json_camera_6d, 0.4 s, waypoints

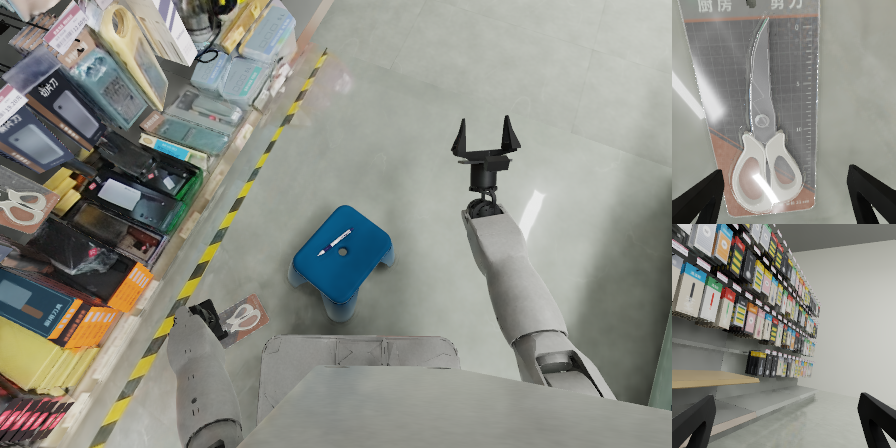R 338 -231 754, -7 -97 -22, 99 -4 -14, 89. L -373 303 1015, -8 30 95, -49 -84 22, 76. Base. Camera 1156, 0 -34 -94
{"right": {"position": [0.338, -0.231, 0.754], "rotation": [-0.127, 0.231, -0.965, 0.989, -0.042, -0.140], "gripper": 0.089}, "left": {"position": [-0.373, 0.303, 1.015], "rotation": [-0.868, 0.449, -0.214, -0.490, -0.843, 0.220], "gripper": 0.076}, "base": [0.000, 0.000, 0.000]}

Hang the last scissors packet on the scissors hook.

{"right": {"position": [0.338, -0.231, 0.754], "rotation": [-0.127, 0.232, -0.964, 0.989, -0.043, -0.141], "gripper": 0.089}, "left": {"position": [-0.362, 0.303, 1.022], "rotation": [-0.849, 0.493, -0.191, -0.527, -0.817, 0.234], "gripper": 0.077}, "base": [0.000, 0.000, 0.000]}
